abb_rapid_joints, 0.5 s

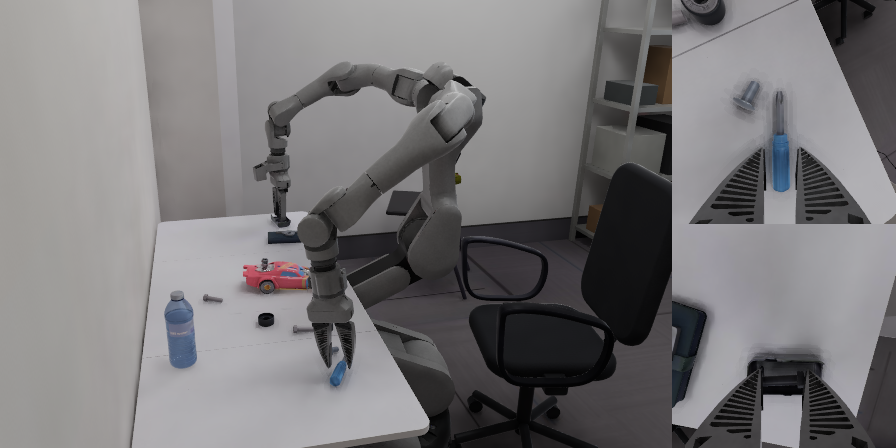R joints 21 -60 -139 -72 83 -57 24, 471 -494 40, 0 0 -100, 32 -95 0, 55. L joints -40 76 163 -82 0 -20 -58, 351 549 36, -13 4 -99, -93 35 14, 41. Camera 485 1786 829, -10 -93 -34, -99 10 0
T_ROB_R: MoveAbsJ [21.2,-59.5,-138.6,-72.1,82.9,-57.2,23.6], vmax, fine, tool0;
T_ROB_R: g_MoveTo 55.2;
T_ROB_L: MoveAbsJ [-39.9,76.0,162.8,-81.7,-0.3,-20.2,-58.0], vmax, fine, tool0;
T_ROB_L: g_MoveTo 41.0;

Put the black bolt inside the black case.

T_ROB_R: MoveAbsJ [20.3,-59.2,-138.3,-71.8,83.3,-56.3,23.2], vmax, fine, tool0;
T_ROB_R: g_MoveTo 44.3;
T_ROB_L: MoveAbsJ [-38.4,75.6,162.4,-81.3,-0.6,-20.0,-56.8], vmax, fine, tool0;
T_ROB_L: g_MoveTo 42.3;
